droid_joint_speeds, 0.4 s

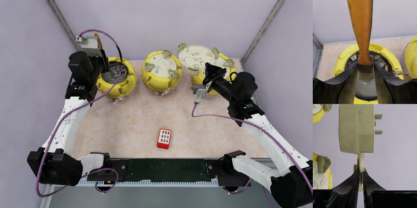R joints 15 60 46 12 -22 -91, 365 -177 350, 79 61 -3, 3 1 100, 4. L joints -4 71 67 -2 -1 3, 425 282 352, 99 -5 -12, -6 -100 -5, 24. Camera -109 19 852, 50 3 -87, 1 -100 -4

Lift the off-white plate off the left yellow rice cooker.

[-0.23, 0.04, 0.15, -0.11, 0.01, 0.00, 1.00, -0.27, -0.02, 0.15, -0.57, -0.03, 0.14, 1.00]
